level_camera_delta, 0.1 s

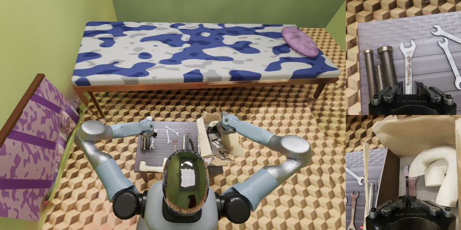R 267 1144 640, -27 92 28, 96 29 -1, 5. L -138 1225 645, 4 96 27, 99 0 -14, 23. Camera 1278, 1 82 57, 100 -1 0

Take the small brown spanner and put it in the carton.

R501504502499500500495 L500500500500500500501
